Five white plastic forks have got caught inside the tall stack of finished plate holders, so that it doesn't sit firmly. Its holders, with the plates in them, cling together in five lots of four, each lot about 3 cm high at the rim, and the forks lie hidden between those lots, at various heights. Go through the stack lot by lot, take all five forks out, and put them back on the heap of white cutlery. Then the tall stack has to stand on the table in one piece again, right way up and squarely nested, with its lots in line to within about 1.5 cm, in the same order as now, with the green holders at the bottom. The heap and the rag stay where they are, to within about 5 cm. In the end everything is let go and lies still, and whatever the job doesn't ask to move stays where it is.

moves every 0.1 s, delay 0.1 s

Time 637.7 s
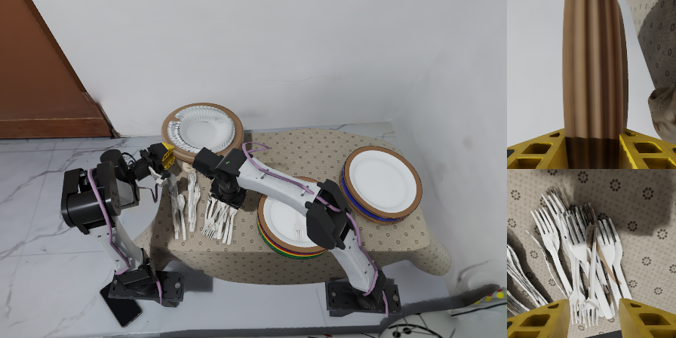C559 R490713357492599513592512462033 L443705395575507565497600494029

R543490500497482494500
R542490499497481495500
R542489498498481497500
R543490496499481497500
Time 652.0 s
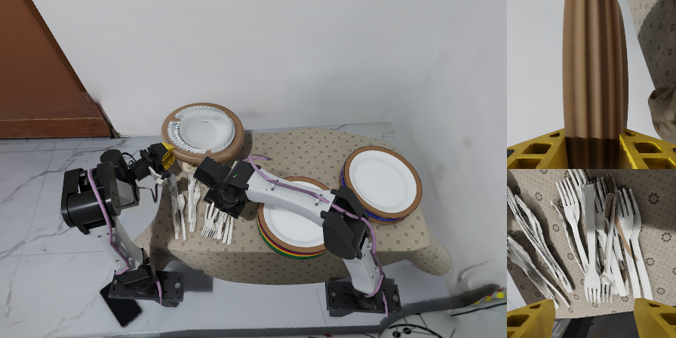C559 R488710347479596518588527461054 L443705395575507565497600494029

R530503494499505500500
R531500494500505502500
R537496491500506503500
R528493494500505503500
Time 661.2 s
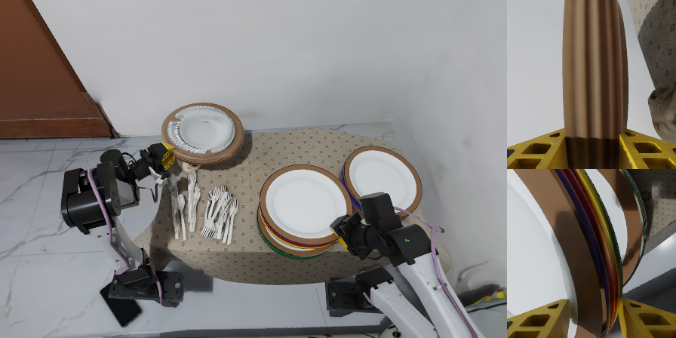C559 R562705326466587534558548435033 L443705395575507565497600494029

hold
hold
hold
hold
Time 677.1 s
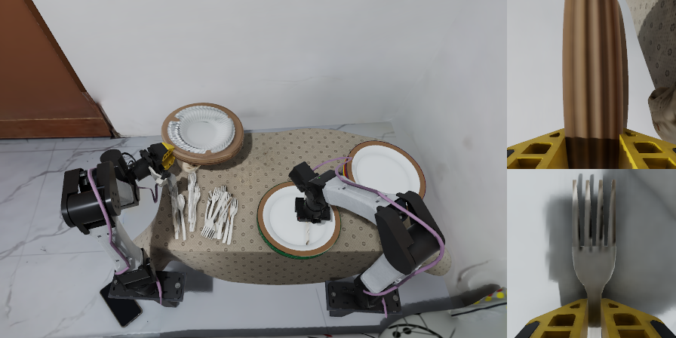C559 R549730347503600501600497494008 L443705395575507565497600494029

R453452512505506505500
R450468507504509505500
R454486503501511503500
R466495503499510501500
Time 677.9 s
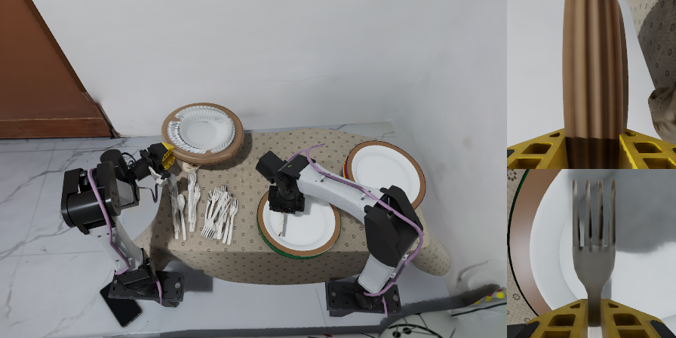C559 R524718350500600505599501486008 L443705395575507565497600494029

R458493508503510504500
R456494508503511504500
R449494509503511504500
R457496507503509504500
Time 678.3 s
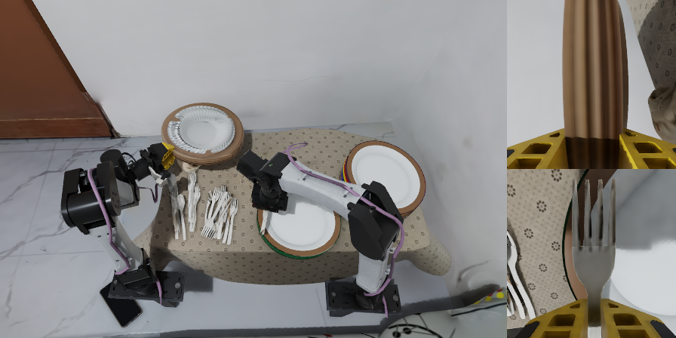C559 R512717351498600507598503480008 L443705395575507565497600494029

R458497507502510504500
R458497507502510504500
R449497508503510505500
R458499505503508504500
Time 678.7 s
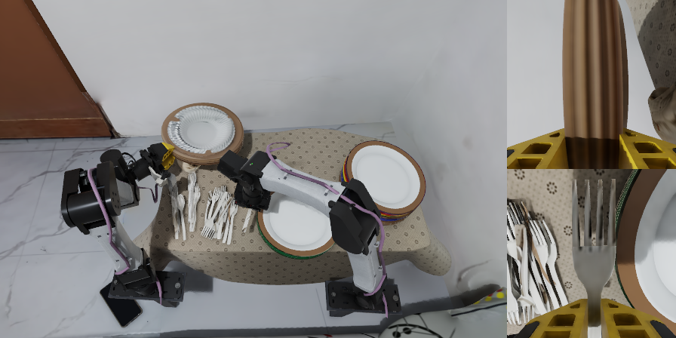C559 R500717352497600508596505474008 L443705395575507565497600494029

R459501503502509504500
R458503505502510503500
R452504507502511504500
R462505504502509503500
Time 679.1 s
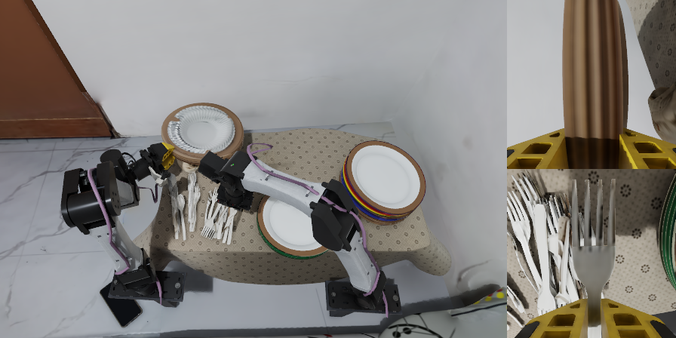C559 R485718353495599509594508468008 L443705395575507565497600494029

R475513502501508503500
R485516502501508502500
R485519505502508503500
R484521505502507503500
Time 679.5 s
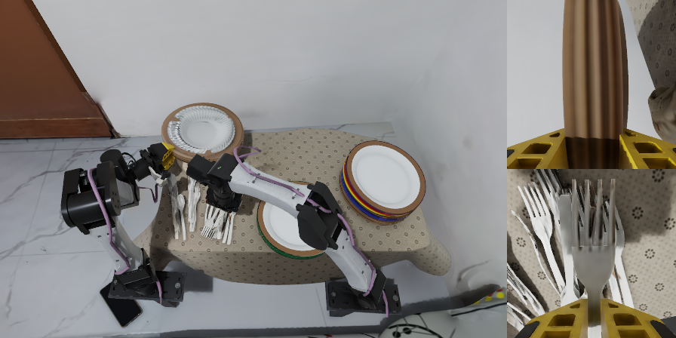C559 R483722353496600509593507463008 L443705395575507565497600494029

R484520504502505503500
R485517504502504504500
R486514504503503504500
R487514505503503504500
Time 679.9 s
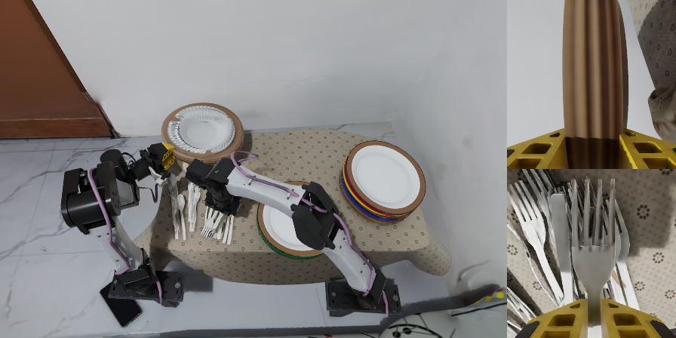C559 R483726352497600509592506461008 L443705395575507565497600494029

R486512505503502504500
R486512505503502504500
R487512505502502504500
R488511504502502504500
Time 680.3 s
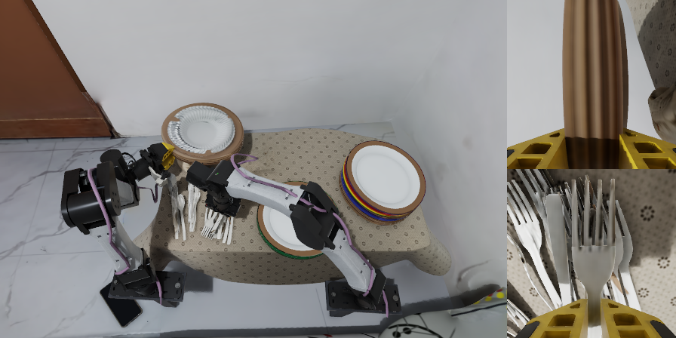C559 R482728353497599509592507461008 L443705395575507565497600494029

R488509504502502503500
R488507504502502503500
R487505504502502504500
R487504504502502504500
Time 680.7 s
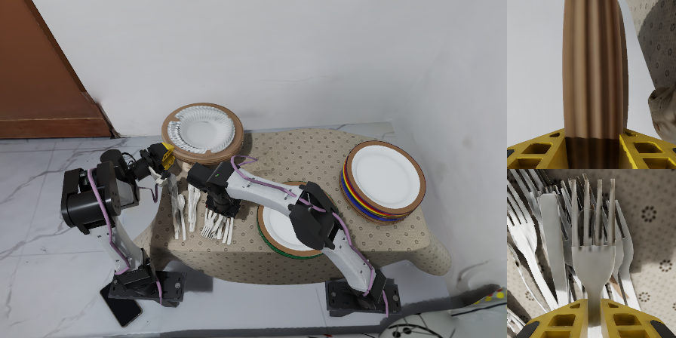C559 R482729353496599510592507461008 L443705395575507565497600494029

R487504504502502504500
R490504503502502503500
R492501503
R494497503
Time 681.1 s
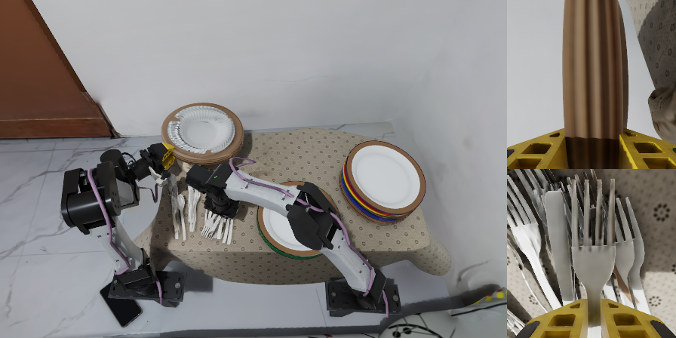C559 R480731353495599511591509460008 L443705395575507565497600494029

R496496503
R498497502
hold
hold
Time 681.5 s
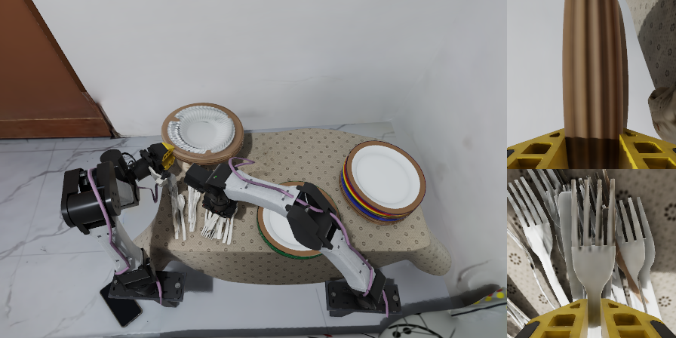C559 R479730354494599512591511459008 L443705395575507565497600494029

hold
R501499500500499500521
R501499500500499500521
R501499500500499500513
hold
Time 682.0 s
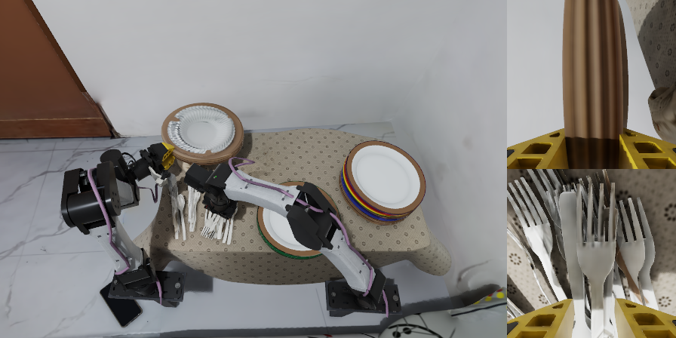C559 R479730354494599512591511459028 L443705395575507565497600494029

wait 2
R502489500
R503478500
R518465500500504501527
R531455500502508502527
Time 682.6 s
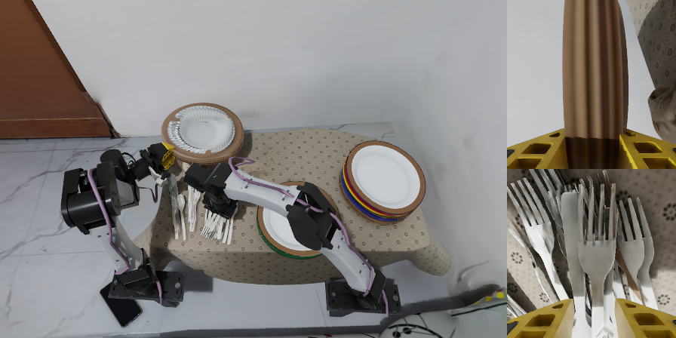C559 R479728354494599512591511459041 L443705395575507565497600494029

R545459498502511503514
R550464501504515505500
R548475504505517506500
R529485505504513505500
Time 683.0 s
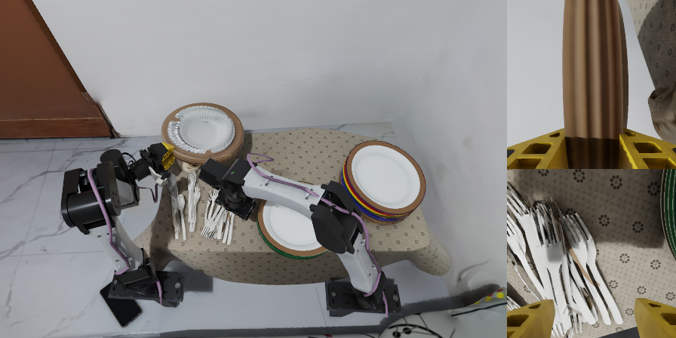C559 R497719351495599514585511449054 L443705395575507565497600494029

R525489506505513506500
R528489506505513507500
R540487504505516507500
R529483506505513507500
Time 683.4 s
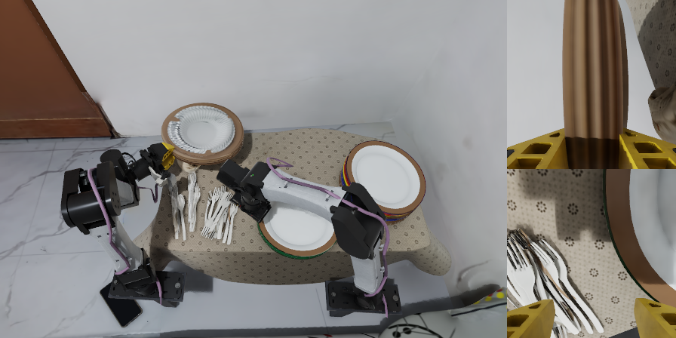C559 R507720350495599516579513441054 L443705395575507565497600494029

R526482507506513508500
R529486505506513507500
R540490502505515506500
R530488504505513505500
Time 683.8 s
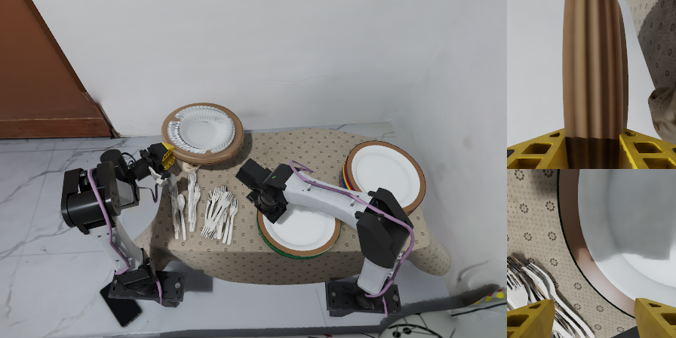C559 R519716350493598521570520431054 L443705395575507565497600494029

R529487505506513506500
R531488505506513506500
R542491502505515506500
R532490504504512505500
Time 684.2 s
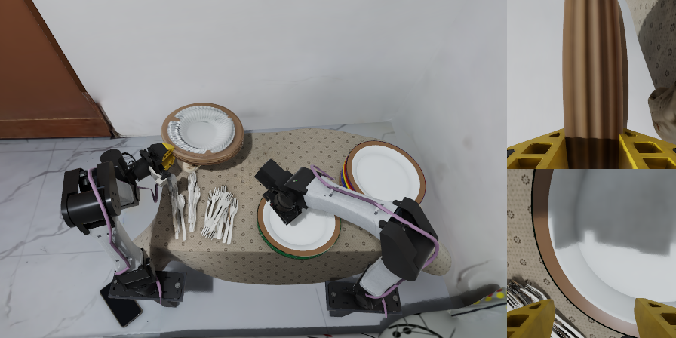C559 R528715350493597525561524425054 L443705395575507565497600494029

R530489504505512505500
R532491503504513505500
R542493501504515505500
R532492502504512504500
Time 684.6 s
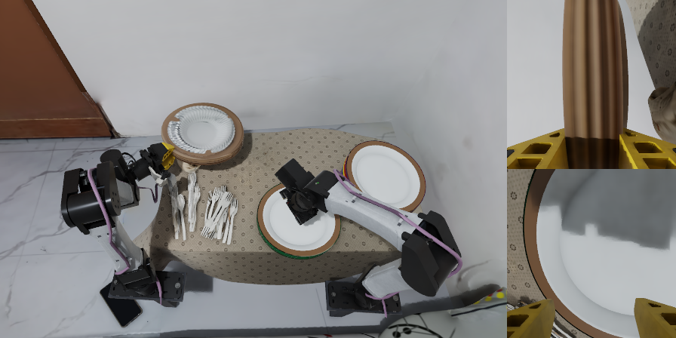C559 R540713351493595529550529418054 L443705395575507565497600494029

R531491501504511504500
R534493501504512504500
R543494499504514505500
R531494499503511504500
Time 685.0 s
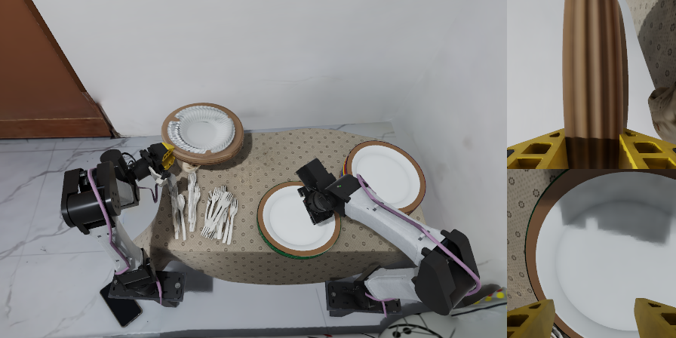C559 R552711351494594534538533414054 L443705395575507565497600494029

R529494498503509504500
R532496498502510504500
R542496496502512505500
R529495496502508504500
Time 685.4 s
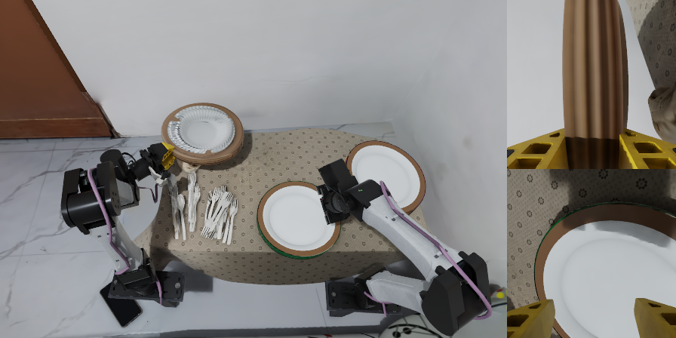C559 R565709351497592539522539411054 L443705395575507565497600494029

R527496495502506504500
R529498495501507504500
R539498495501510505500
R526497495502506504500
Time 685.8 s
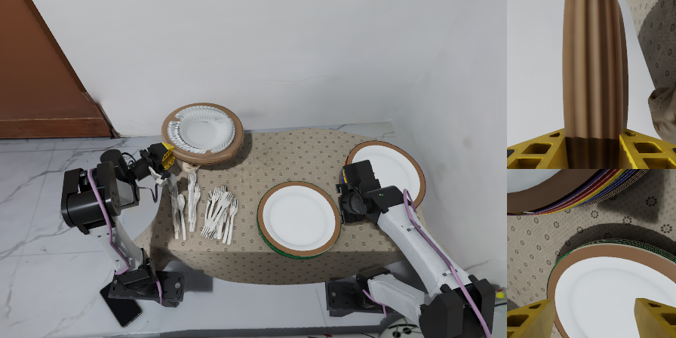C559 R577707351500591542508542410054 L443705395575507565497600494029

R524497495502504504500
R527498494502505505500
R538497495502509505500
R524498495502505504500
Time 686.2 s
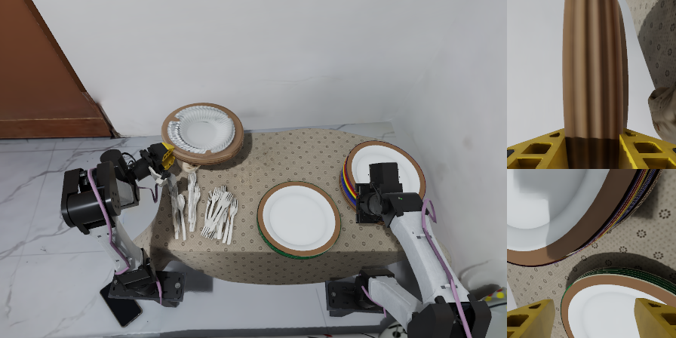C559 R589706350503590544495544411054 L443705395575507565497600494029

R519498497502502504500
R518498497502502505500
R524497498503505505500
R519497499503503504500
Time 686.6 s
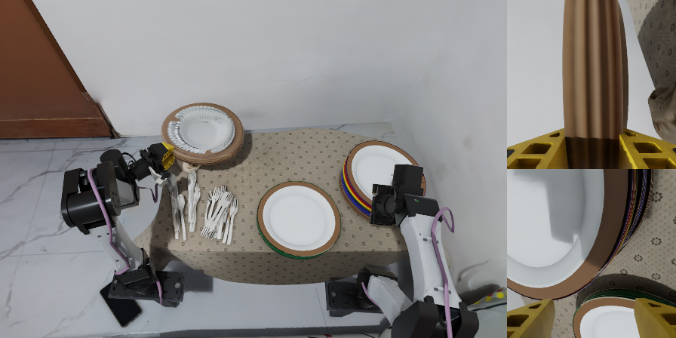C559 R597706348505589545487545412054 L443705395575507565497600494029

R512496500503501504500
R505496502503499503500
R505496503503499503500
R505495503503499502500
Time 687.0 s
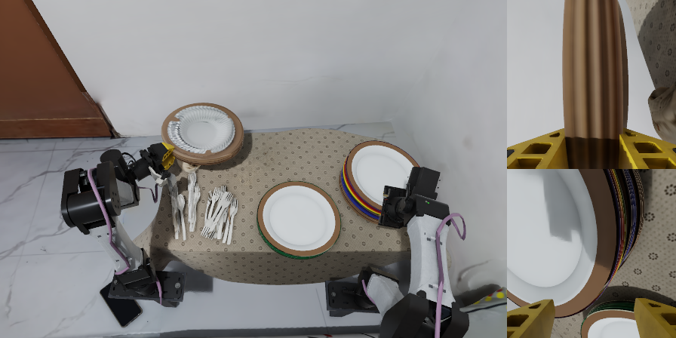C559 R601706348504589545483545412054 L443705395575507565497600494029

R507494504504500502500
R506493504504500502500
R506492505504500502500
R507492506504500501500
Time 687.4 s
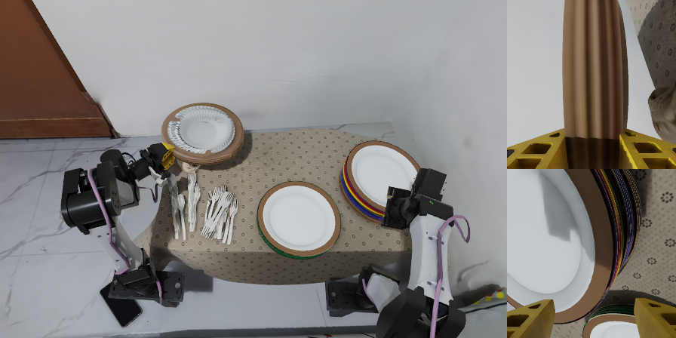C559 R604706347504589545480545413054 L443705395575507565497600494029

R506491506505500501500
R503491506505499501500
R501491507505498501500
R499491507505498500500
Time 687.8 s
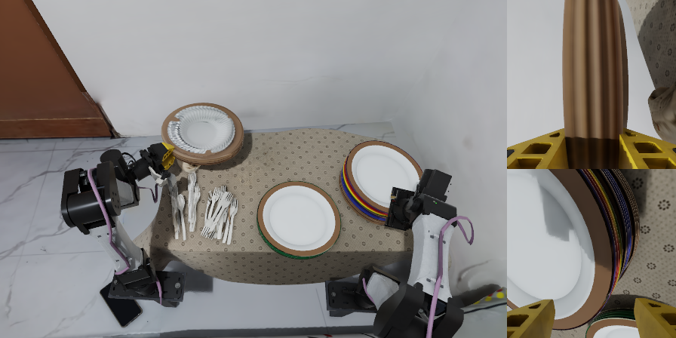C559 R606706346505589545478545413054 L443705395575507565497600494029

R500492507504498500500
R500491507504498500500
R499491507505498500500
R499492506504499500500
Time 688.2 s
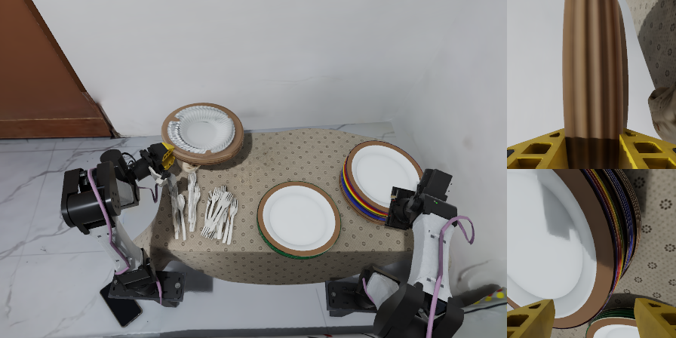C559 R606705347504589546479546414054 L443705395575507565497600494029

R500495504503499500500
R500496503
R501497502
R501498501
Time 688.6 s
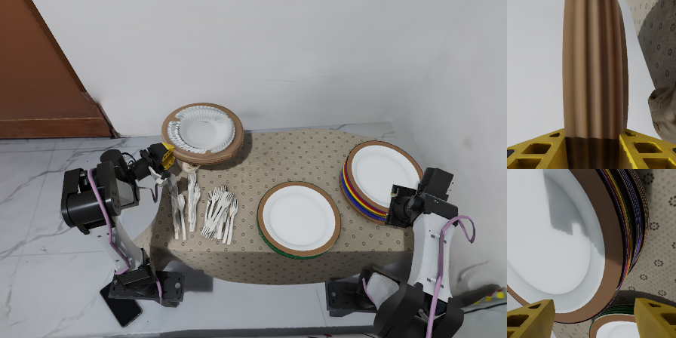C559 R605705348503588548480547414054 L443705395575507565497600494029

hold
hold
hold
hold
hold
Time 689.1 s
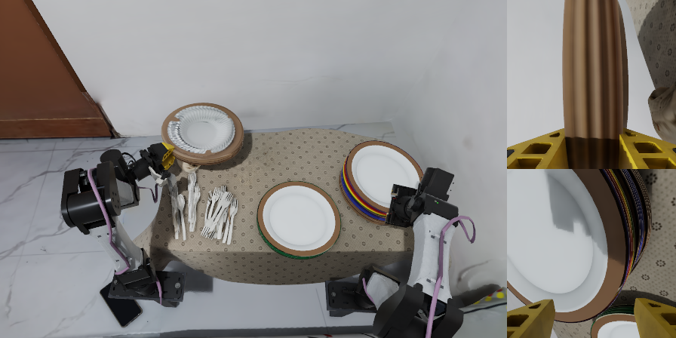C559 R605704348504587548480548415054 L443705395575507565497600494029

hold
R500509502500501500500
R499517504500502500500
R498525504
R497531502499503501500
R498529502498504501500
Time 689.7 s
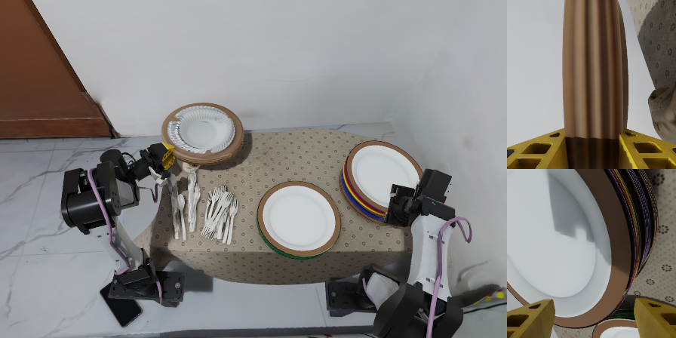C559 R605709350504586550480550416054 L443705395575507565497600494029

R499525503499504500500
R500520502499504500500
R500519500498503500500
R500519499497503501500
